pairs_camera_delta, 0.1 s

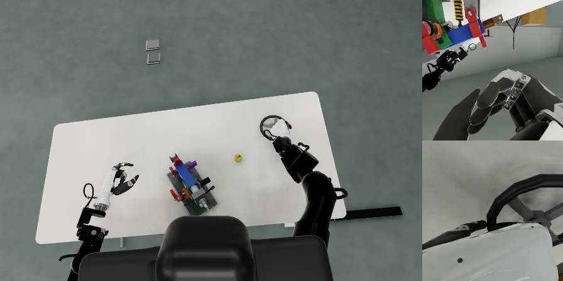R 322 -14 1306, 28 27 92, -47 -80 38, 12, tips -36 128 219, -31 158 204, -40 120 159, -60 125 150, -80 130 142. L -283 113 1069, 85 -48 21, -53 -79 32, 41, tips 36 116 225, 30 173 207, 41 123 159, 61 128 151, 82 135 145. Camera 1224, -2 -41 -91

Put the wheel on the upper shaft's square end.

R: position x=+10 y=-24 z=-25 rotation rx=+0.9 ry=+0.4 rz=+0.1 grip=-12 thumb thumb_x=+0 thumb_y=+0 thumb_z=+0 index index_x=+0 index_y=+0 index_z=+0 middle middle_x=+0 middle_y=+0 middle_z=+0 little little_x=+0 little_y=+0 little_z=+0 | L: position x=+0 y=+0 z=+0 grip=+3 thumb thumb_x=+0 thumb_y=+1 thumb_z=+0 index index_x=+0 index_y=-1 index_z=+0
